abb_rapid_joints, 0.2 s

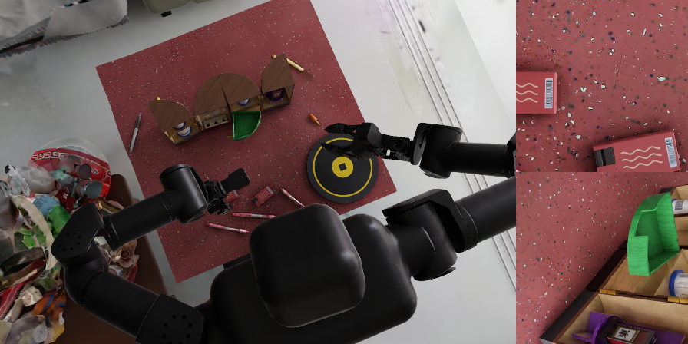R joints -1 -88 59 -115 -46 -17 3, 305 -251 143, 53 63 -57, 76 -64 0, 39. L joints -69 45 -103 -124 62 67 5, 266 108 71, 2 -17 -98, -99 -11 0, 53. Camera 138 42 1349, 12 -5 -99, -38 -92 0
T_ROB_R: MoveAbsJ [-1.1,-87.7,59.3,-115.2,-45.9,-16.7,2.5], vmax, fine, tool0;
T_ROB_R: g_MoveTo 39.1;
T_ROB_L: MoveAbsJ [-69.4,44.9,-103.1,-124.3,61.7,67.0,5.3], vmax, fine, tool0;
T_ROB_L: g_MoveTo 53.0;

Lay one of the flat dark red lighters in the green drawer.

T_ROB_R: g_MoveTo 38.9;
T_ROB_L: MoveAbsJ [-69.1,44.9,-103.0,-124.3,61.8,67.0,5.5], vmax, fine, tool0;
T_ROB_L: g_MoveTo 53.5;
